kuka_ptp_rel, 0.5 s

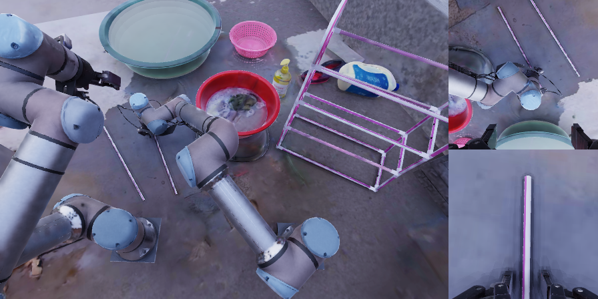R joints 133 -16 43 -122 -92 196, 563 379 13, 7 4 -100, 45 -89 0, 38. L joints 71 -126 111 -102 -82 -16, 375 362 580, 47 -2 -88, 1 100 -2, 87. Camera -123 -11 1128, 48 0 -88, 3 -100 2

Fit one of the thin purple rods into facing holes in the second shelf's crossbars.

R: PTP_REL {A1 -0.01, A2 -0.07, A3 -0.02, A4 0.14, A5 -0.08, A6 0.52}
R: GRIP(0.2)
